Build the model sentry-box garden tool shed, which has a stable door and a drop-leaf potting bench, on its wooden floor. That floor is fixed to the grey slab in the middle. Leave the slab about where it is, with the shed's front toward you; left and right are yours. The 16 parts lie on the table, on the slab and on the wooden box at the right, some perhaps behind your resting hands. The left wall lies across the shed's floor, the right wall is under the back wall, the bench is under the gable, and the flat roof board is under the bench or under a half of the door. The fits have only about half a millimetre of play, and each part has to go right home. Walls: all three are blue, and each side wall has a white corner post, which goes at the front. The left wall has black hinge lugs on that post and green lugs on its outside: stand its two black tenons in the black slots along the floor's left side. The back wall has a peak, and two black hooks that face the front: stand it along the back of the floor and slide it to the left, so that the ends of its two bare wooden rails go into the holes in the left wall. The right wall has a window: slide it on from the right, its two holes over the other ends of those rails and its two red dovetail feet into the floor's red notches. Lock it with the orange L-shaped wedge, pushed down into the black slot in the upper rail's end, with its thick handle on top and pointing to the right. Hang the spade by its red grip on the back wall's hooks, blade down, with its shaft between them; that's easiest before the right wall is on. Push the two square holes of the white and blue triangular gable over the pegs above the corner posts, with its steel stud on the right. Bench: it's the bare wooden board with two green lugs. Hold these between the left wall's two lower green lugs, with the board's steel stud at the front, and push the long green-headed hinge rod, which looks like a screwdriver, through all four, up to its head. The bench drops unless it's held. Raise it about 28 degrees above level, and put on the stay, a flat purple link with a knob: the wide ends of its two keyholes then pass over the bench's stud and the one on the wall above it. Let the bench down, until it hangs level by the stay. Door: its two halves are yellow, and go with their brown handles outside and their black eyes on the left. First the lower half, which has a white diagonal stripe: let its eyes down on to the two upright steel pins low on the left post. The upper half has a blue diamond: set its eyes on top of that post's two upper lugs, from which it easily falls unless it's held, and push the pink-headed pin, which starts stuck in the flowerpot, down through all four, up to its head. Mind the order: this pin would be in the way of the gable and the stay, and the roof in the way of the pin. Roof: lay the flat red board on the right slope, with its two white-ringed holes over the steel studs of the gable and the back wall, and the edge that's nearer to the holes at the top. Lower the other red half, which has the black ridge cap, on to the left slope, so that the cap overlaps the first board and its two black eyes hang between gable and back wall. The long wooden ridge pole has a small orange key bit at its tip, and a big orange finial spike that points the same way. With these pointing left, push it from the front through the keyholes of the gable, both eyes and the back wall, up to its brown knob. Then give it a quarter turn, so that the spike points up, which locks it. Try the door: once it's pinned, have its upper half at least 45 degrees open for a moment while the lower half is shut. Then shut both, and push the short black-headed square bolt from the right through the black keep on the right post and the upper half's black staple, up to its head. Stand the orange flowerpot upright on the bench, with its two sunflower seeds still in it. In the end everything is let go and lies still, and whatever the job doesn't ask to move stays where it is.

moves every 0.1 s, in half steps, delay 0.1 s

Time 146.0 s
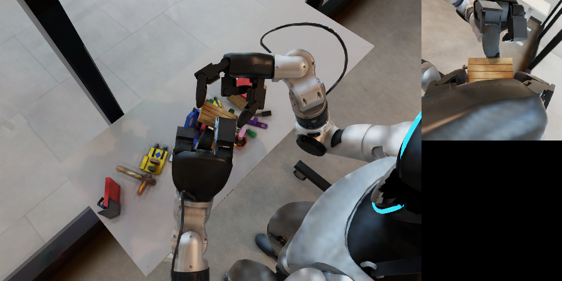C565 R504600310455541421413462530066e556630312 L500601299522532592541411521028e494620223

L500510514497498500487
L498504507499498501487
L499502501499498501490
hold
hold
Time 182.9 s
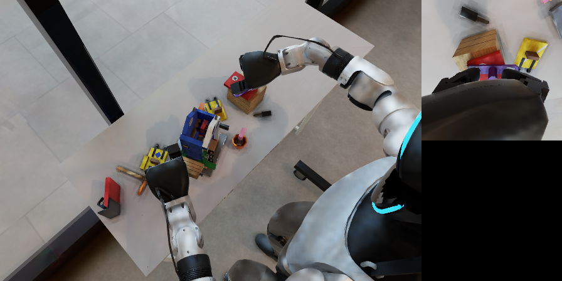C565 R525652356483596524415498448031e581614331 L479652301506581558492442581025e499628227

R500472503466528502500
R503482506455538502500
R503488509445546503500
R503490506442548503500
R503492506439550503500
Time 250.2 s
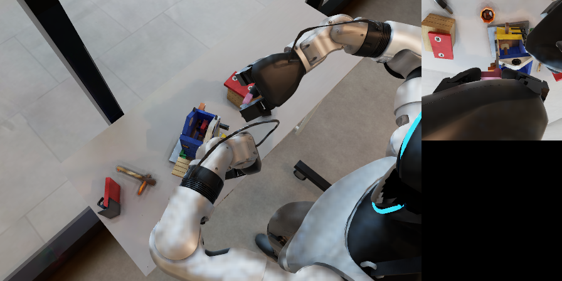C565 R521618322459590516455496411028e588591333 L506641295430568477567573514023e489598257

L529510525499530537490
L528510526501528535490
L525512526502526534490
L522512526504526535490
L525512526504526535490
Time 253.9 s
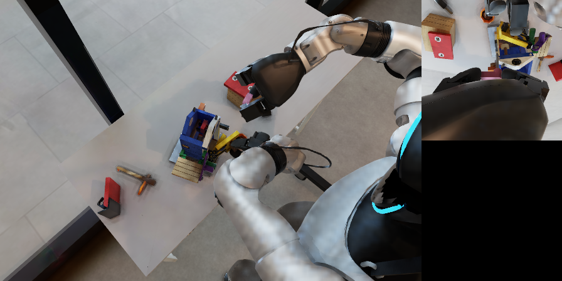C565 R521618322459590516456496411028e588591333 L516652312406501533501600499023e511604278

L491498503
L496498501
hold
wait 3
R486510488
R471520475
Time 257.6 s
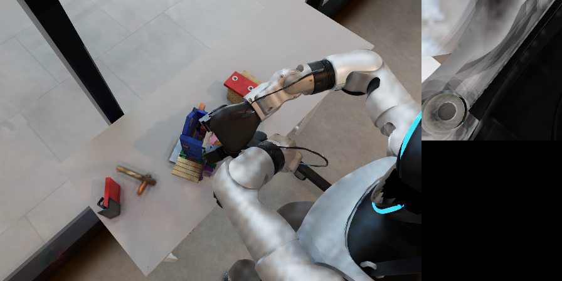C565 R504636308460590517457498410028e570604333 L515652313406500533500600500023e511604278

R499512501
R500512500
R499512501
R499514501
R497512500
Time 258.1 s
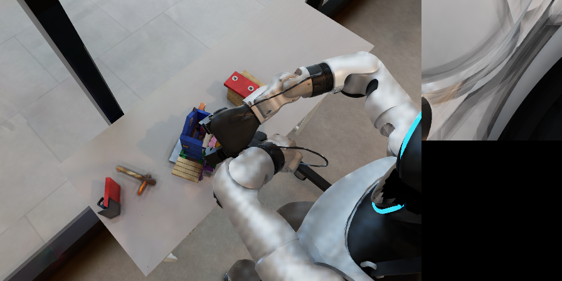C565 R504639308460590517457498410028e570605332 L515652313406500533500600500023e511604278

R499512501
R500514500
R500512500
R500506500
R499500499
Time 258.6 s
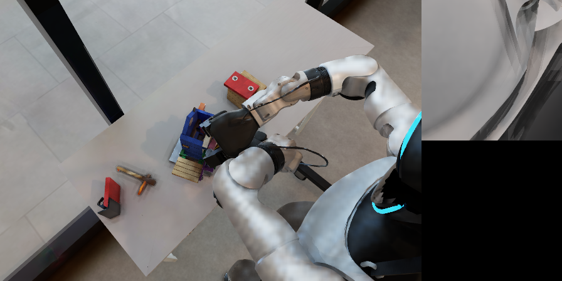C565 R504642308459590517456498410028e570607332 L515652313406500533500600500023e511604278

R499498499
hold
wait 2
R500498500500500500528
R500498500500500500528
R500498500500500500521
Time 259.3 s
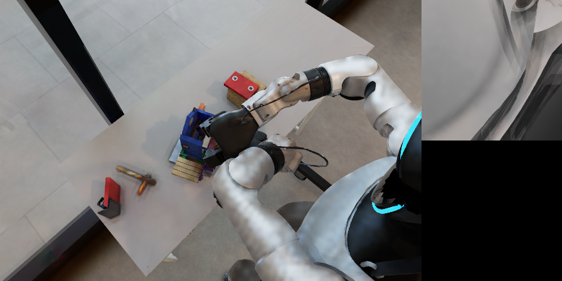C565 R504642308460590518456498410032e570607332 L515652313406500533500600500023e511604278

R500498500500500500514
R500498500500500500510
R499498499499500501507
R499500499499500501506
R500500500500500500505
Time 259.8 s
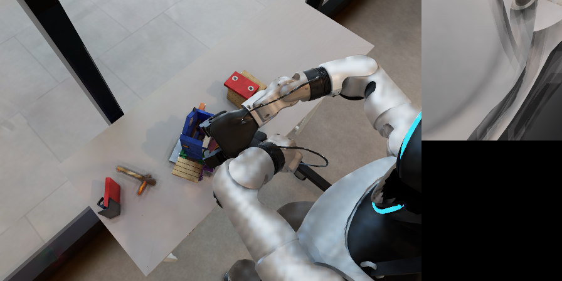C565 R504642308460590518456498410044e570607332 L515652313406500533500600500023e511604278

R500500500500500500505
R501492499500500500505
R501484499500500500505
R507466502497502500500
R511454503
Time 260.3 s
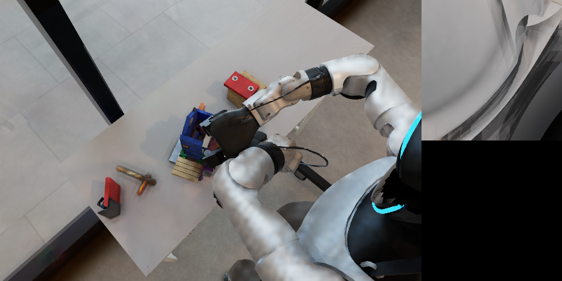C565 R504640308460590518456498410046e572606332 L515652313406500533500600500023e511604278

R534452526492512500500
R550458543487520501500
R572466569479530501500
R585474582473536504500
R593474599470542504500
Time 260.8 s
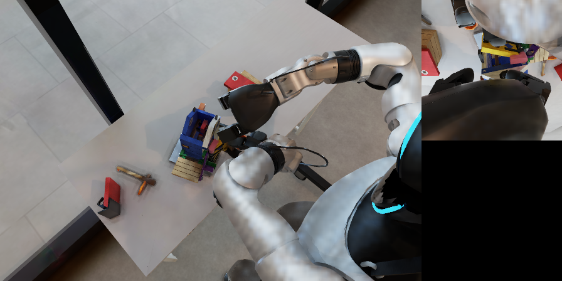C565 R514631319463591518442492419046e583600333 L515652313406500533500600500023e511604278

R593472599470544504500
R596472602470544504500
R599474608470546504500
R596474605470544504500
R592478601470542504500
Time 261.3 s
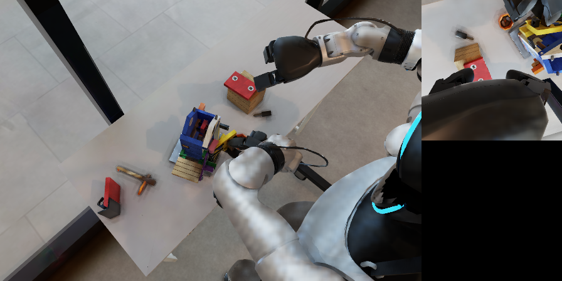C565 R535625341465593510419476446046e600591328 L515652313406500533500600500023e511604278

R575486578474534502500
R560492559482528501500
R536498532489516500500
R521502516494510500500
R513506507
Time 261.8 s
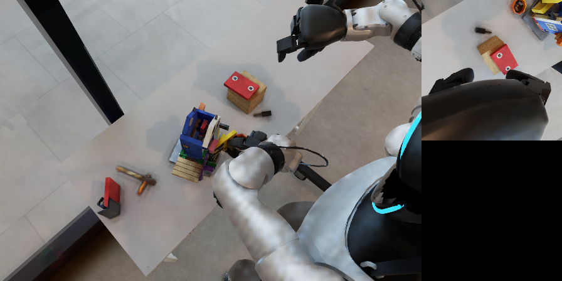C565 R546621355465594505411469466046e602590326 L515652313406500533500600500023e511604278

R508506506
R507506504
R507506504
R506504503
R504500504
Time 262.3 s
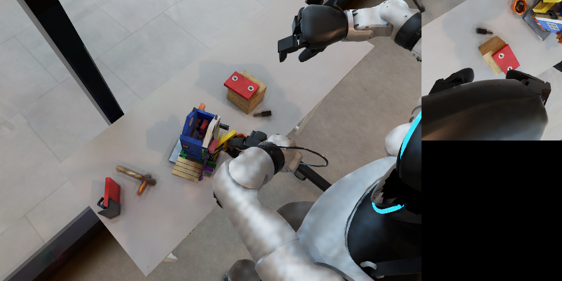C565 R546622355465594504411469467046e602590326 L515652313406500533500600500023e511604278

R503500503
hold
hold
hold
L500500497500508500506
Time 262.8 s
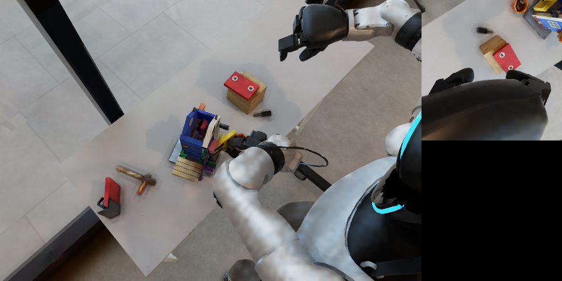C565 R547622355465594505411468468046e602590326 L515652313406500533500600500023e511604278

L502502493500516500500
L503502486500534500500
L503500483501544501500
L507500479500552500500
L503500477501554501500
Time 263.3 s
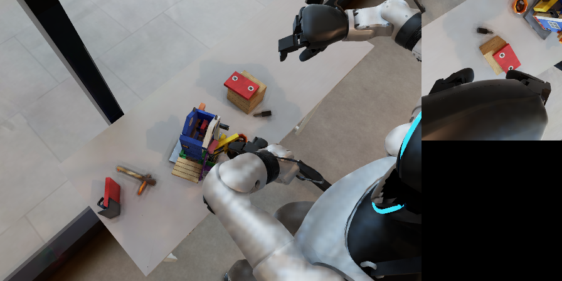C565 R547622355465594504411469468046e602590326 L515652310413501550501600500023e506602276

L502500482500544500500
L500500486501534501500
L502502493500518500500
L500502497500508500500
hold
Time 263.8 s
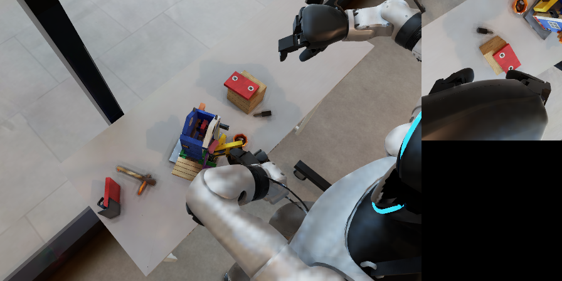C565 R547622355465594504411469468046e602590326 L515652306429501570501600500023e501599272

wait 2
L499500501500496500500
L499500504500488500500
L497500508500478500500
L500500511500470500500
L498500516500460500500
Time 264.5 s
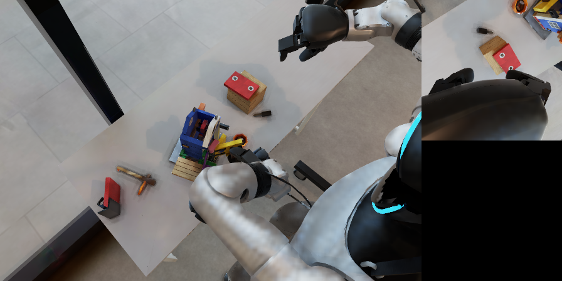C565 R547622355465594504411469468046e602590326 L516652307425501566501600500023e503600273

L497500520500454500500
L494498523500446497500
L490498524500442497500
L484498524500452497500
L481498524500462500500
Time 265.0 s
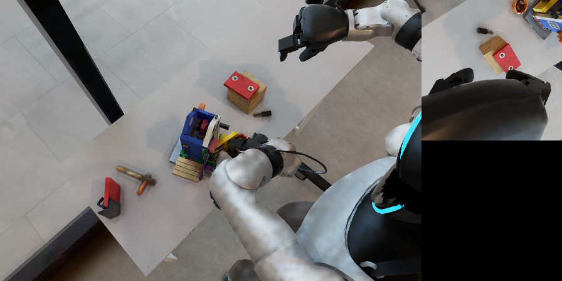C565 R547622355465594504411469468046e602590326 L515652313407501536500600500023e510603278

L481500521501472499500
L481502518500474500500
L483502514500480497500
L486502511499482499500
L487502507499486499500
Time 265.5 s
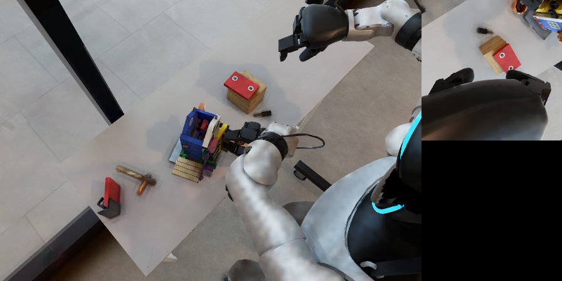C565 R547622355465594504411469468046e602590326 L512652318402500518500600501023e517605280

L491502506499490499500
L493502501500494500500
L494502500
L496502499
hold
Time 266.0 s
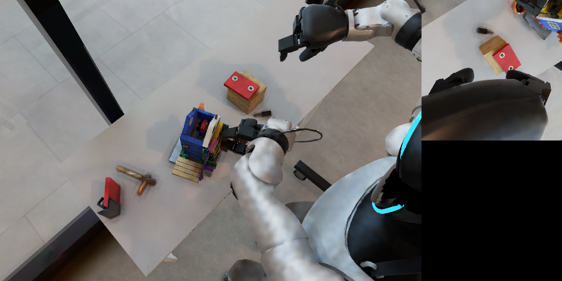C565 R547622355465594504411469468046e602590326 L511652319401500514500600501023e518605280

L496502499
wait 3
L500500497500500500500
L501498496500502500500
L506498492500510500500
L510498487500516500500
L514498486500522500500
L514498486499522501500
L512502486496520504500
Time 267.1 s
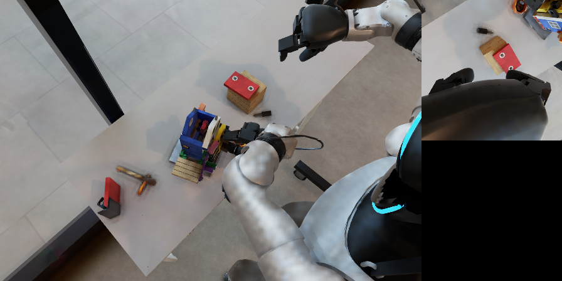C565 R547622355465594504411469468046e602590326 L512652317402501522501600501023e515604279

L510504487496518504500
L504504493496510504500
L501504499494502503500
L496502504496492501500
L494502508497486500500
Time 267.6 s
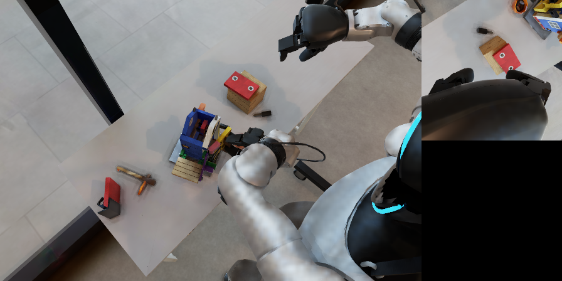C565 R547622355465594504411469468046e602590326 L514652315405499531499600498023e514604279

L491500508499482499500
L490500510499482499500
L490500510500482497500
L489500508499482499500
L490500507499484499500
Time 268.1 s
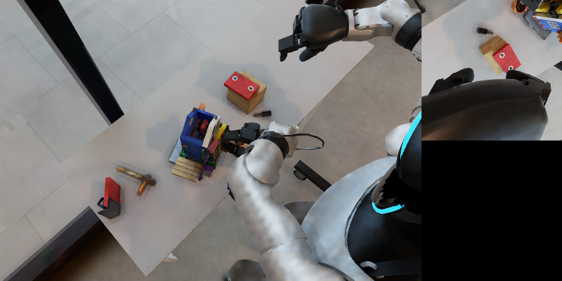C565 R547622355465594504411469468046e602590326 L512653318402499520499600498023e517605280

L490500504500488500500
L493500501500492500500
hold
hold
hold
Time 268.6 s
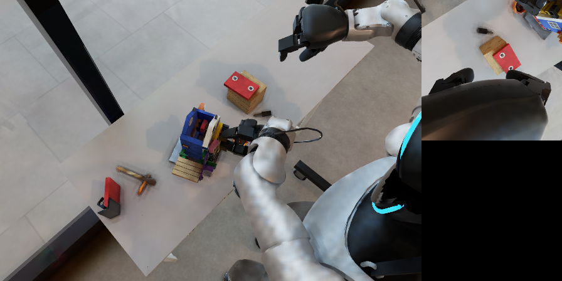C565 R547622355465594504411469468046e602590326 L511652319401500513499600498023e519605281

hold
L503500497500506500500
L504498496500510500500
L510498493501520499500
L513500490500524500500
L517500486500532500500
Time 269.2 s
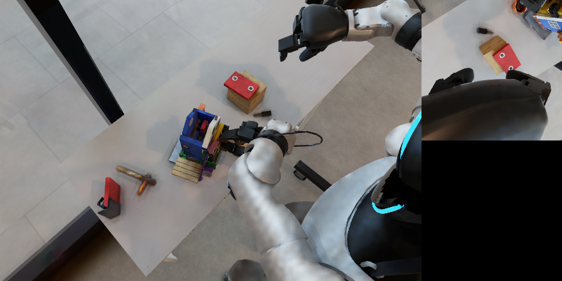C565 R547622355465594504411469468046e602590326 L511652318402500517500600498023e517604280

L517500483500534503500
L517500480499536501500
L515500478499538501500
L515500475500540500500
L512500475499540501500
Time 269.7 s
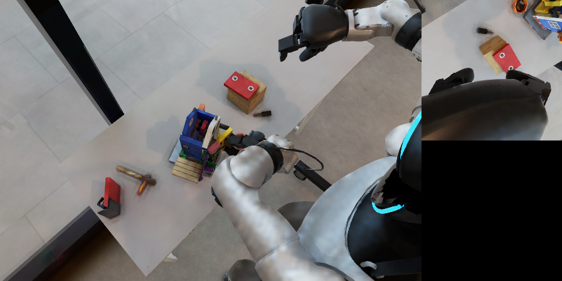C565 R547622355465594504411469468046e602590326 L514652314409500542500600499023e510602278

L508500473500540503500
L505500476499536501500
L505500482500526500500
L500500483499522501500
L500500483499524501500
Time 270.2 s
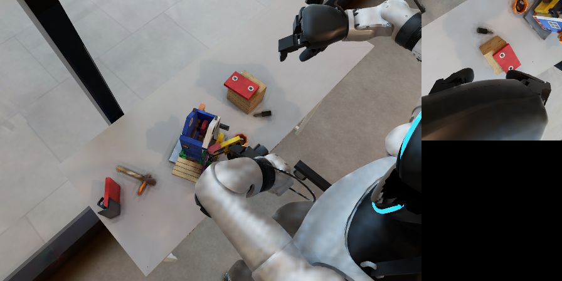C565 R547622355465594504411469468046e602590326 L515652308423500563499600499023e504600275

L500500486500522500500
L497500486500518503500
L497500486499518501500
L497500489499516501500
L499500490500512500500
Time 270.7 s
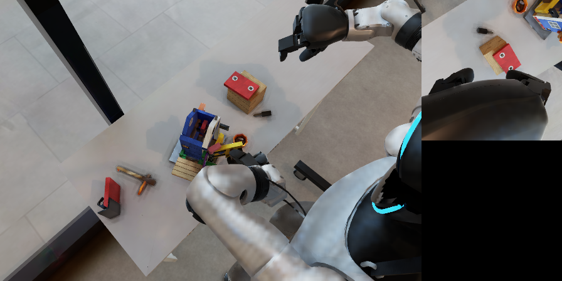C565 R547622355465594504411469468046e602590326 L515652305431500573499600499023e502598273

L497500494501506501500
L497500497
Le503492503
Le503492503
hold
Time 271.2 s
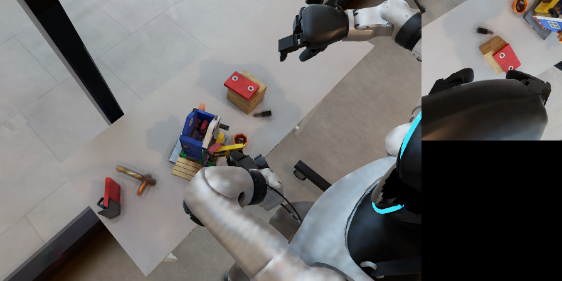C565 R547622355465594504411469468046e602590326 L515652304436500576499600500023e501597272

hold
hold
R496512482500500500492 L501498499
R491522464500500503492 L503498497
R473548429497502508476
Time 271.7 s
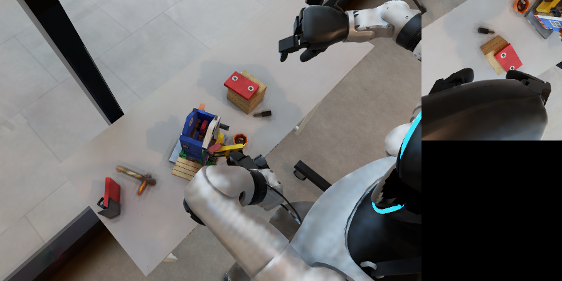C565 R547623354466594505410469469046e603590326 L515652304435500576499600500023e501597272

R456566403496504513478
R440582394494506514474 L503498503
R430584398495506515483 L503498503
R428582420498508513488 Le508488509
R432576432500506511494 Le508488509
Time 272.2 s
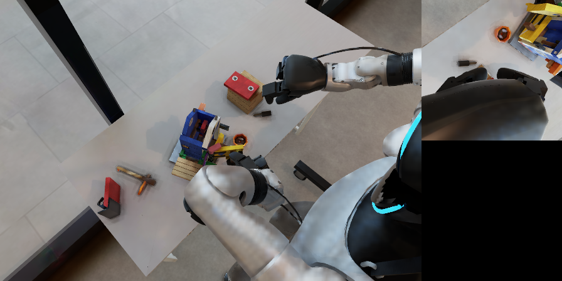C565 R536639334458591501412460475012e604594326 L515652304435500576499600499023e501597272

R439566451503506509493
R447558462504504507500
R458548477506504506500
R464542482504502504500
R469534485
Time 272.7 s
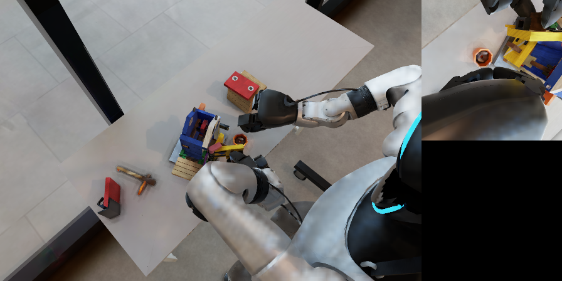C565 R523653324452588501414453480000e595611329 L515652304435499576498600499023e502596273

R471530481503500503500
R478522488e482534490
R482516490
R482510490
R478506488503496506500 Le508490506
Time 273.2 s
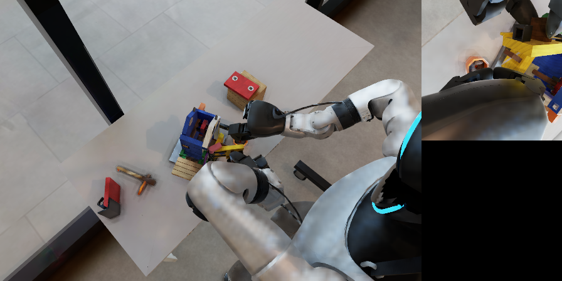C565 R519659322452588502413453482000e590619327 L515652304435500576499600499023e502596273

R480506491503496506500 Le508490506
R482506493
R483508488
R483508488
R483508486
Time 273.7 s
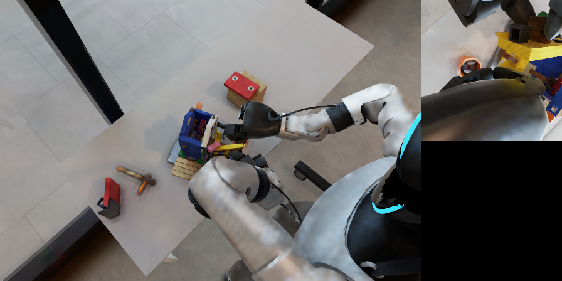C565 R515660323448585504416449482000e587621326 L514652304435498576498600500023e503594274

R485510484497496497500 L504502499
R486510483 L506502497
R488510484496496496500 L506502497
R489510483497494494500 L507502499
R489510483497494494500 L509502497
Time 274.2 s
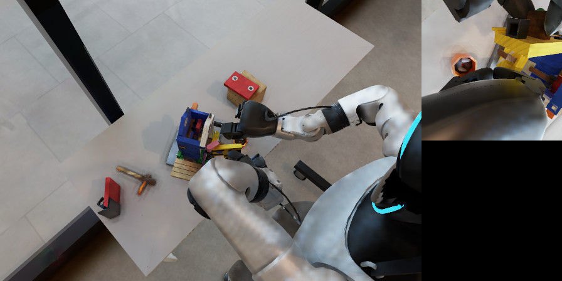C565 R514660324447584506416448482000e586622326 L514652304434498575497600500023e503594274

R490510481497494494500 L510502499
R490510481496494496500 L510504499
R493510481494494494500 L510504499497504497500
R495510480494494494500 L510504499497504497500e508494506
R496510479496494493500 L511504497
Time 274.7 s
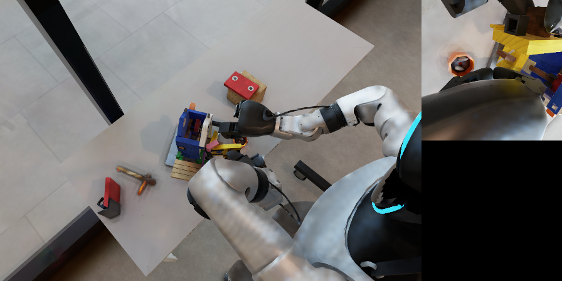C565 R512660324446584506417448482000e585623326 L513652304434497575496600500023e503594274

R496510479496494493500 L510504499
R496510479496494493500 L510502499
R496510479496494493500 L510502499
R496510479496494493500 L510502499
R496510479496494493500 L510502499
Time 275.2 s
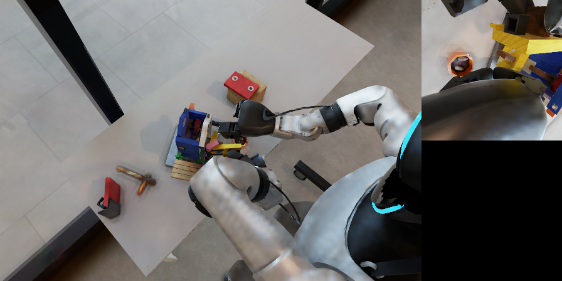C565 R512660324446584506417448482000e585623326 L513652304434497575496600500023e503594274

R496510479496494493500 L510502499
R499506479496494493500 L510502499
R502502479497494494500 L510502499
R506496480496494496500 L510502499
R509488480496492496500 L510504499
R509486483496494499500 L508502500
R503482486499494501500 L507502499
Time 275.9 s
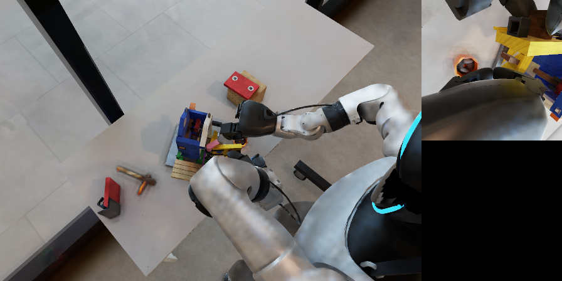C565 R514660323451587504414452482000e586622327 L514652304434498575496600500023e504594274

R497486489 L507502499
R496490490 L507502499
R493492490 L506502500
R493492490 L506502500
R493492490 L506502500
R493492490 L506502500
R494492491 L506502500
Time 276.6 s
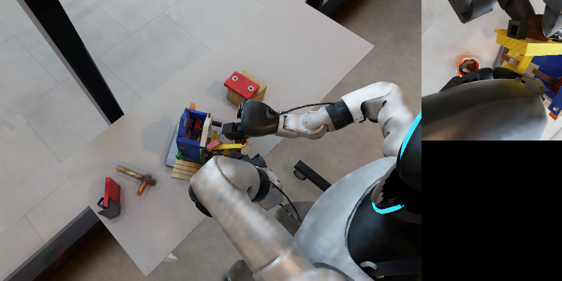C565 R515659322451587502414452482000e587621327 L514652304434498576497600500023e504594275

R496494496 L506502500
R497496497 L506502500
L506502500
L506502500
L506502500
